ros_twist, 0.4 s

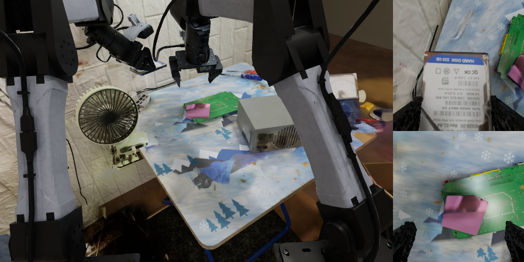R 481 -2 122, 32 8 -94, 16 -99 -3, 93. L 551 147 149, 44 -49 -76, -72 -70 4, 67. Camera -153 12 461, 76 -1 -64, -5 -100 -4

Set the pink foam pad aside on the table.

right_twist: {linear: {x: -0.002, y: 0.000, z: -0.048}, angular: {x: -0.02, y: 0.01, z: -0.02}}
right_gripper: {position: 0.094}
left_twist: {linear: {x: 0.000, y: 0.000, z: 0.001}, angular: {x: 0.00, y: 0.01, z: 0.01}}
left_gripper: {position: 0.056}
